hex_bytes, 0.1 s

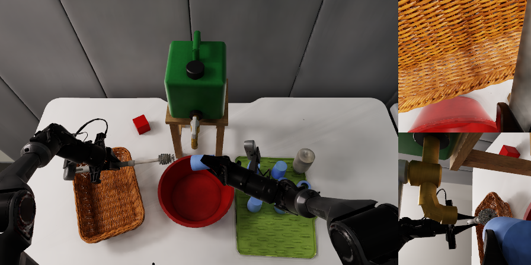R 9 695 346, -81 22 54, 26 97 0, 37. L -265 763 375, 41 90 12, -4 -11 99, 14. Camera 896, -2 84 54, 100 2 0

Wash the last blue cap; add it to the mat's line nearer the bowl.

7BA81C75B7867F0797FFF8377C77F080883B768FFF
